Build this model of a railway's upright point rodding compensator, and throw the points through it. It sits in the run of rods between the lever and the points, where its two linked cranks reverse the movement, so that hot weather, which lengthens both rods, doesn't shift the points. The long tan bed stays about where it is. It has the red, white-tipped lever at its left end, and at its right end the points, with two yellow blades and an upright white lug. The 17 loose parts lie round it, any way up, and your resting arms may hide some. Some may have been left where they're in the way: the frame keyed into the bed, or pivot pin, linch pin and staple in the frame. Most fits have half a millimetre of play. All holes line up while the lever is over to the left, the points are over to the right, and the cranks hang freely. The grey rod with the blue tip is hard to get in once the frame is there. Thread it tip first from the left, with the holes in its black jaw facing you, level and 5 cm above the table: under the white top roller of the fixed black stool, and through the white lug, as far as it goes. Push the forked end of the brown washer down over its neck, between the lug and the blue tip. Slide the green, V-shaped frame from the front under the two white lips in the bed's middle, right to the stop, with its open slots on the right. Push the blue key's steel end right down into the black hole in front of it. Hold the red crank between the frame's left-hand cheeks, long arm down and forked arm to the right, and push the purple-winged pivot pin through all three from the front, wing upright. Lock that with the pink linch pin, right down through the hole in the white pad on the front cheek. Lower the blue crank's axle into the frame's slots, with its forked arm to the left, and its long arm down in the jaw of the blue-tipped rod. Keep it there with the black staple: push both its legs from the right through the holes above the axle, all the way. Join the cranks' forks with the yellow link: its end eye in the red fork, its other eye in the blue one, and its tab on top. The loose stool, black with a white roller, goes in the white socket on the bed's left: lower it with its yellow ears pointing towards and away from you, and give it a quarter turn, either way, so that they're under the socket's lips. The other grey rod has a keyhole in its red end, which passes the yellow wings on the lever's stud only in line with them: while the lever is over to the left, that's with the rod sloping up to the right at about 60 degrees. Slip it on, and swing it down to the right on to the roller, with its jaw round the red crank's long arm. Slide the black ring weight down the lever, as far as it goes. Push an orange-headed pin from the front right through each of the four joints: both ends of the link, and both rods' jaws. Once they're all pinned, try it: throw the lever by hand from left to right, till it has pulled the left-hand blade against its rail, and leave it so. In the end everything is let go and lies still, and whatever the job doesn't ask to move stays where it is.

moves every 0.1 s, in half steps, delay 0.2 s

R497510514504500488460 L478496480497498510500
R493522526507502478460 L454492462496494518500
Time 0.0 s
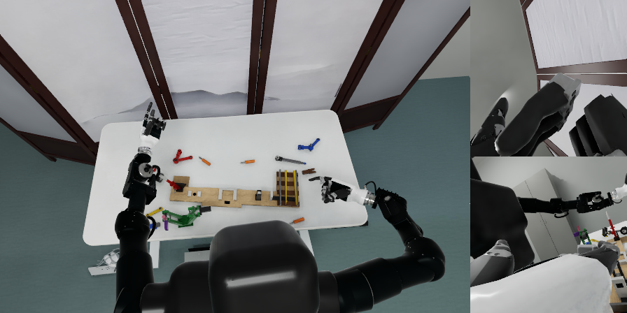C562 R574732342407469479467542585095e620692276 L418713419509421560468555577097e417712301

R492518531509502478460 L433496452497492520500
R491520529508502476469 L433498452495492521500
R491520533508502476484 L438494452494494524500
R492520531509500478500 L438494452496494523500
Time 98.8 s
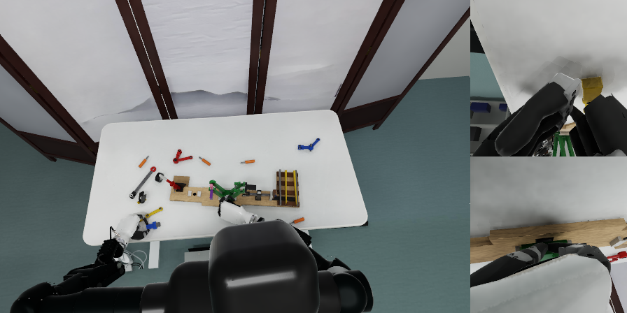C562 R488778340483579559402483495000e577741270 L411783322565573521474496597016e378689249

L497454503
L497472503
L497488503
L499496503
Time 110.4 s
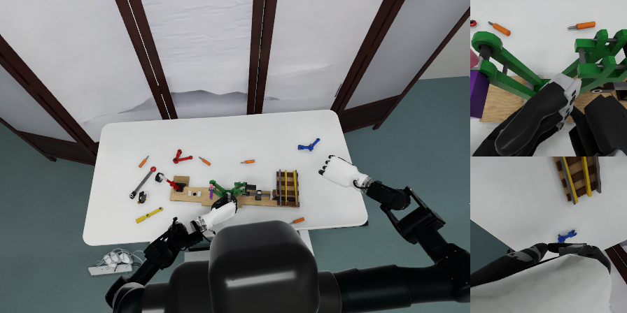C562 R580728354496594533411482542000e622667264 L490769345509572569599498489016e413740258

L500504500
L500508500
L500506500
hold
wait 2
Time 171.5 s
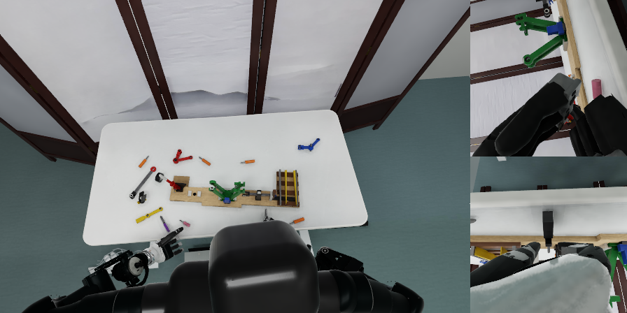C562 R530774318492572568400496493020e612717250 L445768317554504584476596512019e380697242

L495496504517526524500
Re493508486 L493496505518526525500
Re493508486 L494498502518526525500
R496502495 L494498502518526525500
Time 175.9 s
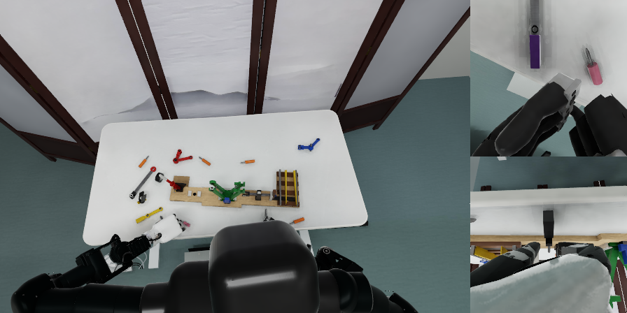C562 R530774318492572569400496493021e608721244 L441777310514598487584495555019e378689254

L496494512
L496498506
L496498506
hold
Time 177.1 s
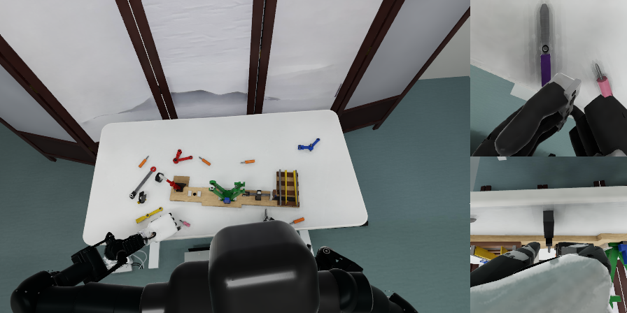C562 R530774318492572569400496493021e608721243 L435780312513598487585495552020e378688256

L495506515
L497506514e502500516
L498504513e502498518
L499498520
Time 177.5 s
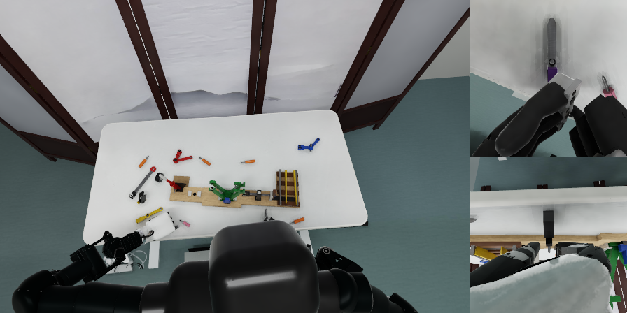C562 R530774318492572569400496493021e608721243 L433782313513598486585496553020e378689256

L498502518
L498506511
L502502506
L505500502
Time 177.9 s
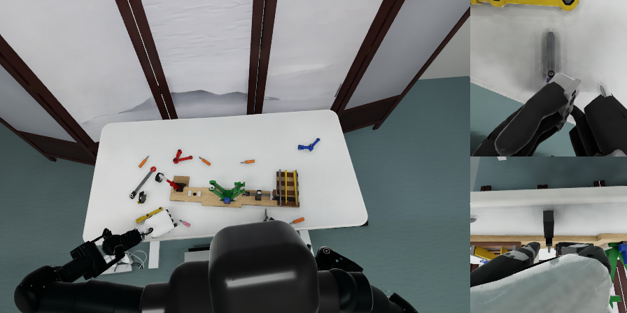C562 R530774318492572569400496493021e608721243 L431783316513598487585496553020e378689259

L504500501
L504498501
L504500501
L504500501
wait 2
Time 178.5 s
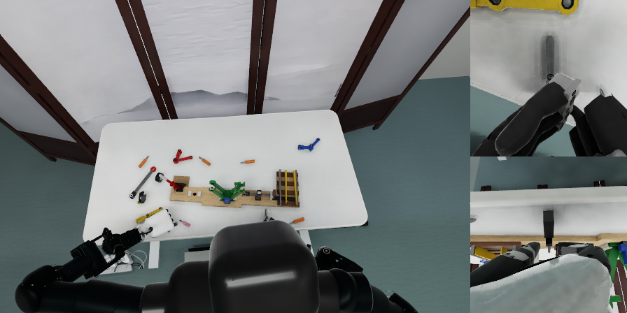C562 R530774318492572569400496493021e608721243 L431783316513598487585496553020e379689259

L502500499500500500478
L500500500500500500478
hold
hold
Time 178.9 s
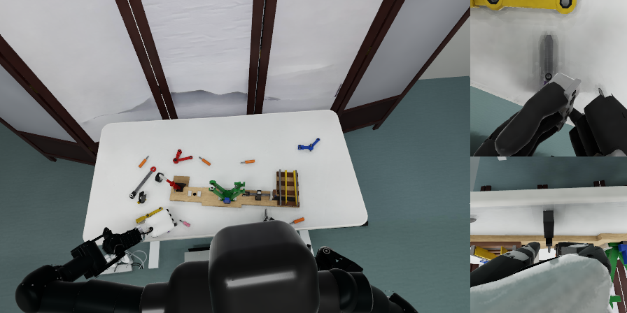C562 R530774318492572569400496493021e608721243 L432783316513598487585496552009e378689259

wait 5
L500482500
L500464500
L496454501
L494456502
L496474501
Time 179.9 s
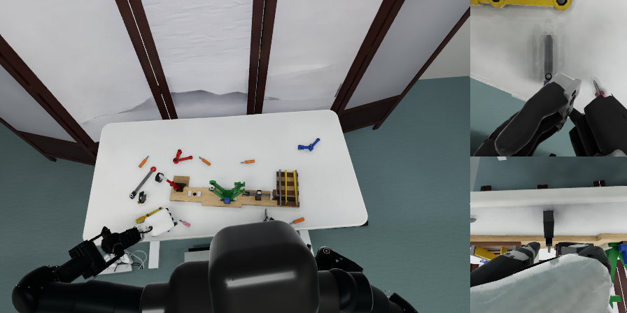C562 R530774318492572569400496493021e608721243 L432779316514598487585495552009e378687258

L496490501
hold
hold
hold
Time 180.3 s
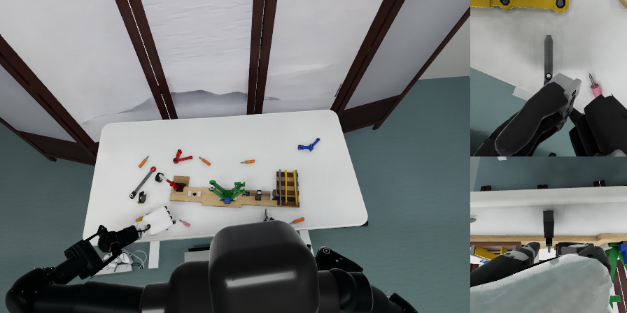C562 R530774318492572569400496493021e608721244 L432774316513598487585495552009e378684257

R503496501507496491500 L528500500500504500497
R506494500515490484500 L558502502500508500497
R506492500515488484500 L574500505501510497497
R508496499515488484500 L576500504501510497497
R509496501517488483500 L578500503501510497497
R507494502515490484500 L575500502501508497497
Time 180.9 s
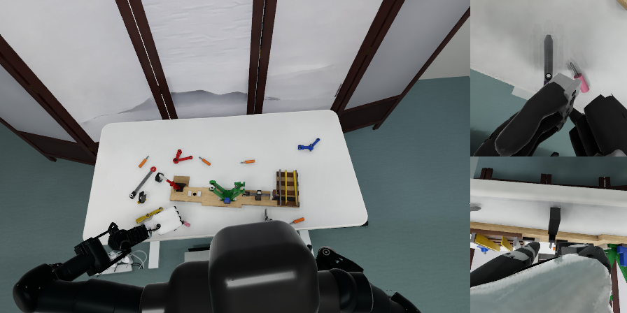C562 R532774318495565576402510485021e609719244 L443775316512598486588496548009e379689261

R508494504515490484500 L575500502501508497497
R508494504517488483500 L578500503501510497497e521524556
R508494504517488483500 L575500502499510498497e524518559
R507494506517488483500 L576494510504510499497
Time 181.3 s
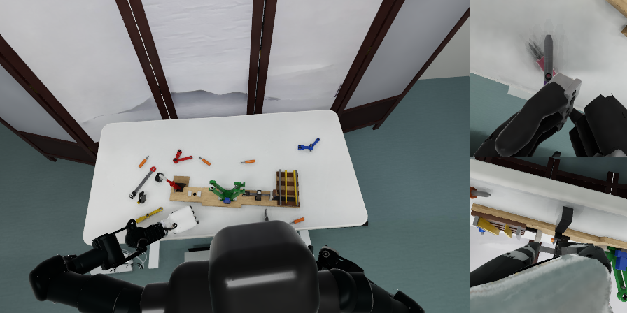C562 R533774319497557582405522480021e610718245 L455776316512598485590496544009e381695268

R507492506517488483500 L579498505502510499497
R507492506516488486500 L576500498500510500497
R508492504516488486500 L577500500499510498497e539514560
R508494505517488483500 L577502501499510498497e545510564
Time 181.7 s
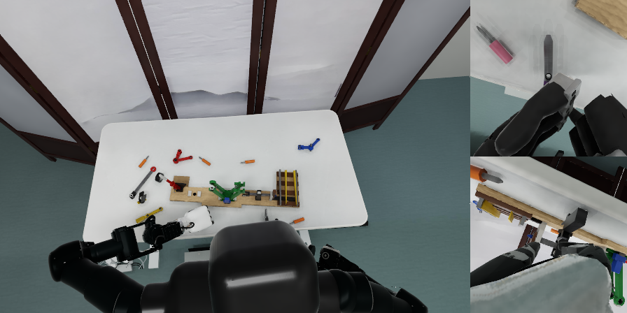C562 R536773320495546589411538476021e612716246 L471776317510598485592496538009e388700280

R506494504515488484500 L574496509504510499497
R506492504517488483500 L573498503502510499497
R508492505519488482500 L577502500500510500497
R508492505516488486500 L575500502501510497497e558504553
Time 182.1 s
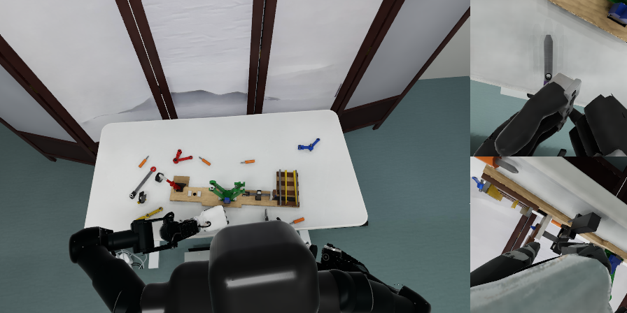C562 R538773321492535593419553474021e614714248 L485776318509598484595496532009e397704290

R507490506519486482500 L545506501501506497497e539492537
R509490507523482477500 L517512505
R509490507523482477500 L503520501
R509488507525482476500 L502522499
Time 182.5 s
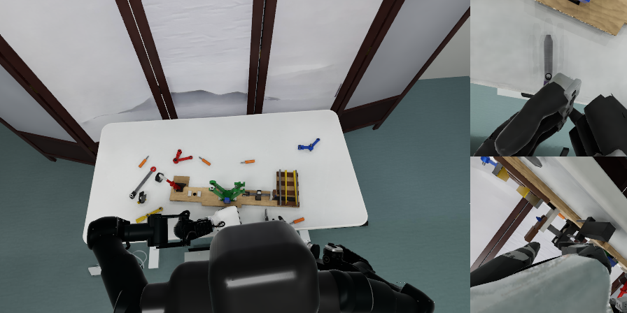C562 R540772322487524596429565474021e615712249 L494777318510598484596495528009e404705297

R509488507525480476500 L501524497e510496511
R509488507523480477500 L501524497e513492512
R509488507525482476500 L503508503
R507488508525482476500
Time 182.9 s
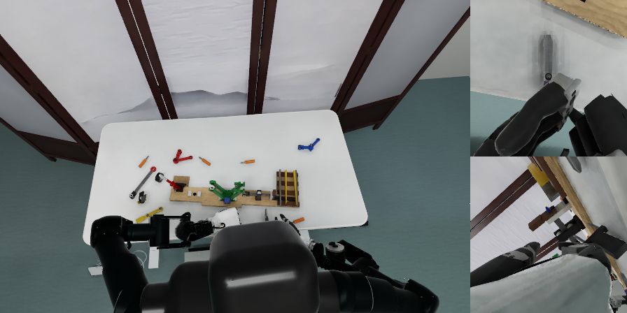C562 R542770324477510597445581479021e617709252 L494782317510598484596495529009e405705297

R507488506523480477500
R509488507523480477500
R508488505525480476500 Le509486512
R508488505525480476500 Le509482512
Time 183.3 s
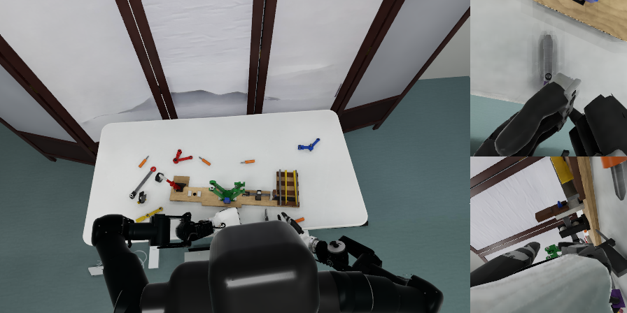C562 R545768326464498593463592488021e619705254 L494782318510598484596495528009e406705298

R509490507523482477500 L501498504
R509490507523482477500
R508490505523480475500
R509490507525480474500
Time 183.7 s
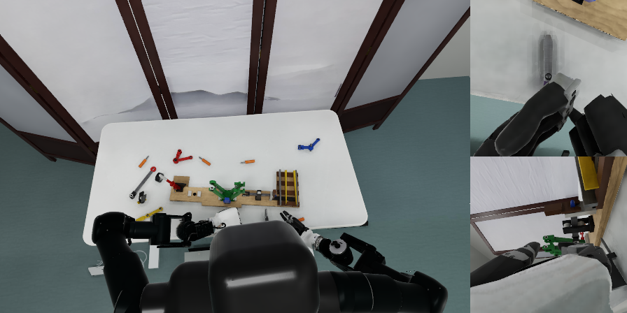C562 R547766328450489586481598502021e620702256 L494782318509598484596495528009e407703300

R509488507525480476500
R508490505523480477500 Le508486510
R511492507523482475500 Le508486510
R511490507523482475500 L501498502
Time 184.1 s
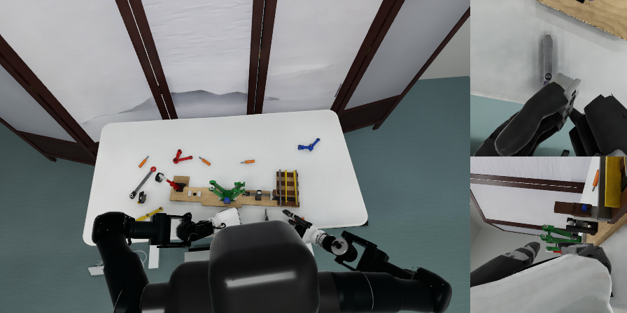C562 R549764329436485575498598518021e621699258 L494783318510598484596495528009e407703300

R509490507523480477500
R509490507523480477500
R512492509525482474500
R511492507525482474500
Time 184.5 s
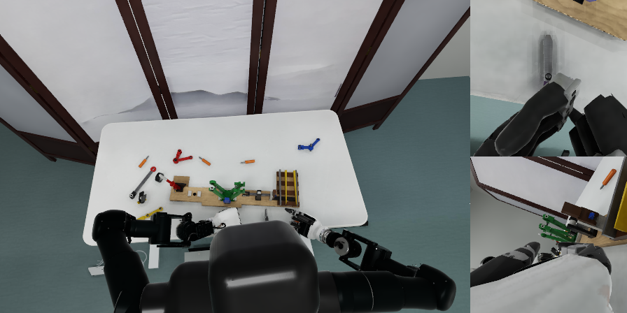C562 R552761332422486561513592538021e622695260 L494782318510598484596495528009e408701301

R511492507523480475500
R512492509523480475500
R512490510523482475500 Le505490507
R512490509523482475500 Le505488509
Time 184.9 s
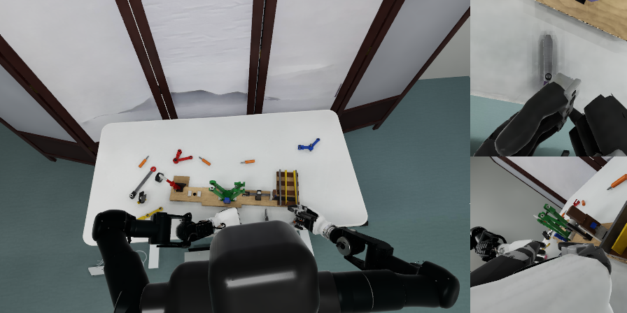C562 R554759334412493547523580556021e623692261 L494783318509598484596495528009e408701301

R512490509523480475500 L501496502
R514490508523480477500
R514490510523482477500
R514492510523482475500
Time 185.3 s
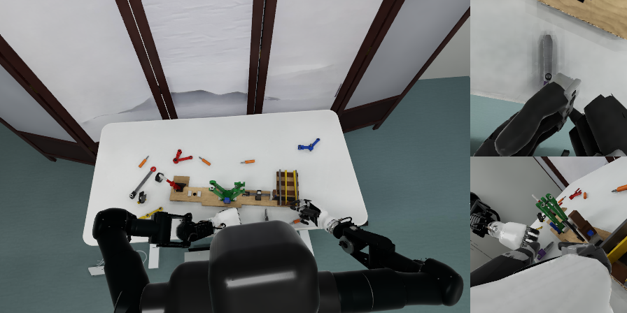C562 R556757336406501535527566570021e623689262 L494782318510598484596495528009e409700302

R514490510525482474500
R514490510525482474500
R514490510523482475500
R515490512523482475500
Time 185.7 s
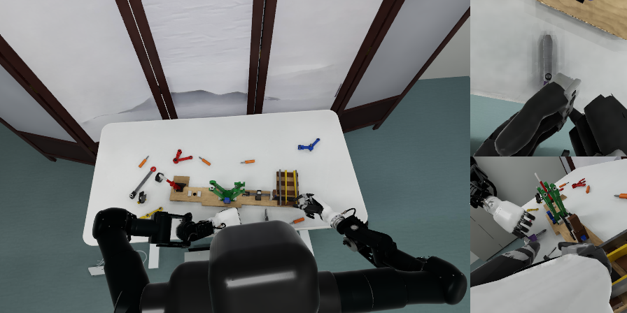C562 R558754338404516521526544586021e623686263 L494782318509598484596495528009e409700302

R515490512523482475500
R513488512523482475500
R513488512523480475500
R515488512523480475500
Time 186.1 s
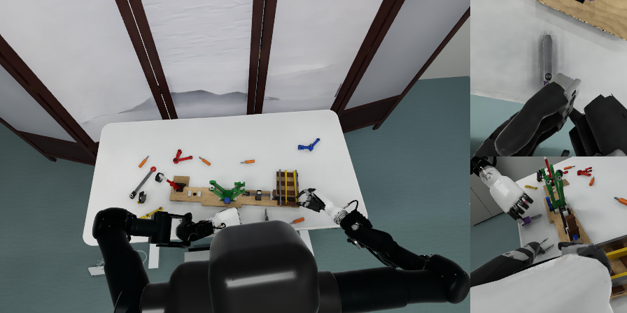C562 R560751340405529513521527594021e623683264 L494782318510598484596495528009e409700302

R515488512523482475500
R515488512523482475500
R515488512523482475500
R515488512523482475500
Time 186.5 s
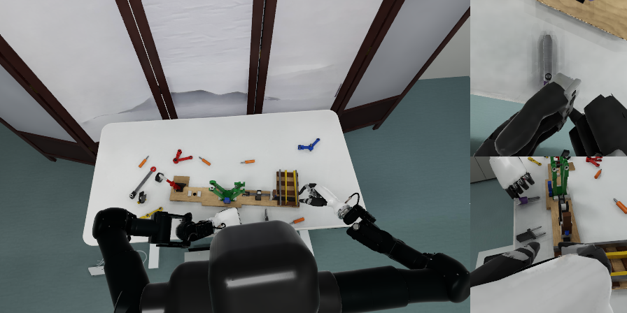C562 R562748342411545505510507599021e623681264 L494782318510598484596495528009e409700302

R515486512523480475500
R517486511522480473500
R517486513522482473500
R516484513523482475500 Le507492506
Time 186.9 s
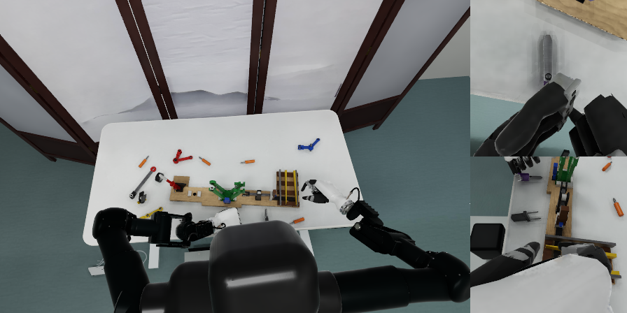C562 R564745344420560502494490599021e623678264 L494782318510598484596495528009e409700302

R516484513523480475500 Le507492506
R516484513523480475500 L503498503
R516484515522482473500
R516484513522482473500
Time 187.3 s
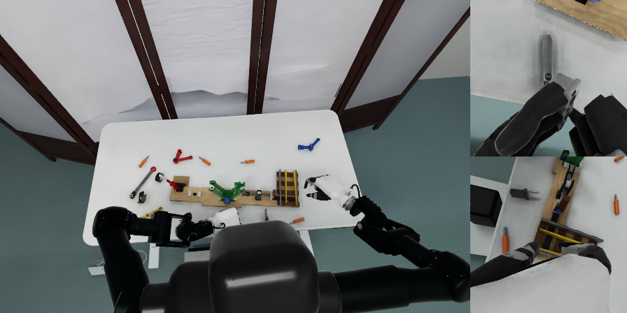C562 R566743345433574502477477594021e623676264 L494782318509598484596495529009e409699302

R518482515522482473500
R517482513520480473500
R518482515520480473500
R520484514520482473500
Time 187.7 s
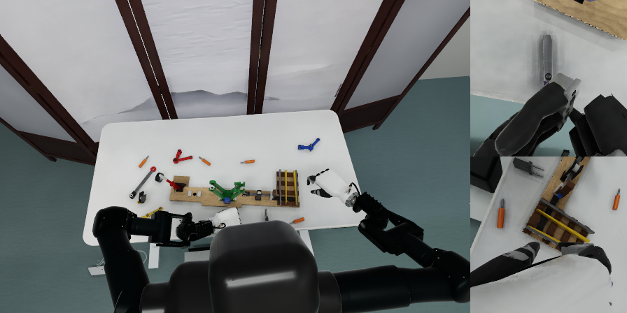C562 R568740347451587506455469584021e623674264 L494782318510598484596495528009e409699303

R520482514520482473500
R520482514519480472500
R520482514519480472500
R520482514519482472500
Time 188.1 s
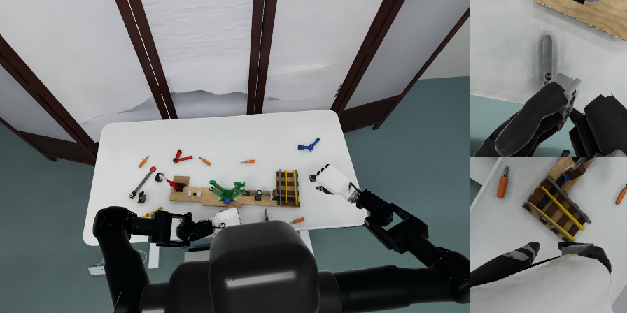C562 R572737349468594513437469571021e623672264 L494782318510598484596495528009e409699303

R523480515519482472500
R523478517519480472500
R523478517518482472500
R520480514514486476500
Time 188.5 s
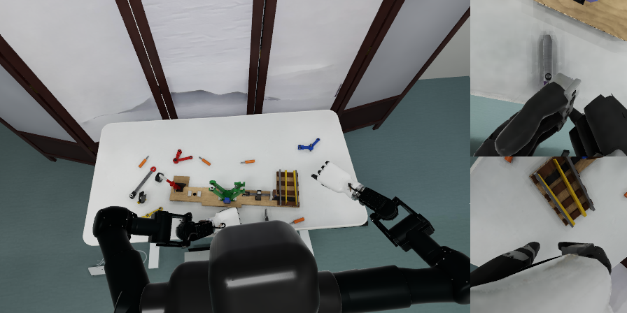C562 R575735350484596522423474558021e623670264 L494782318510598484596495528009e409699303

R515484512513490483500
R510486511510492488500
R508486510507492491500
R507486508505492492500
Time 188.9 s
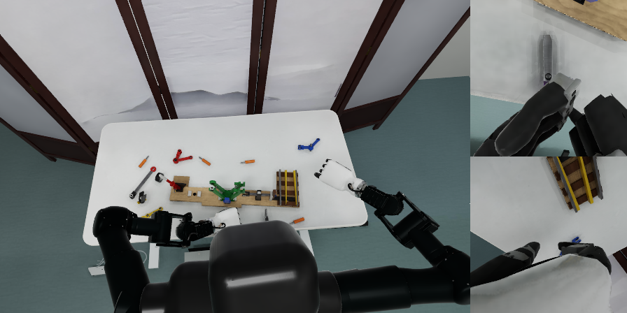C562 R578732352496595530414481548022e622669263 L494782318510598484596495528009e409699303

R507486508507494491500
R505486509507494491500
R505486509507494491500
R505490507505496496500
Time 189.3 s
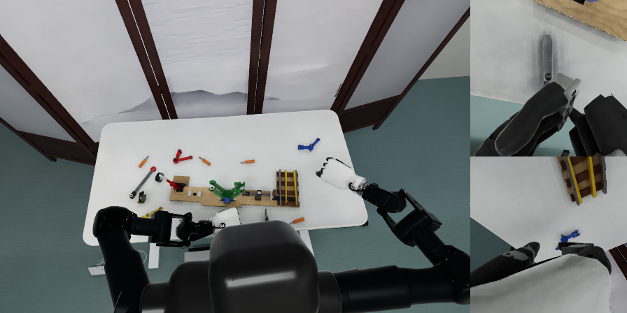C562 R579730354501594534411485542022e622669263 L494782318510598484596495528009e409699303

R501494504
R501498502
hold
hold
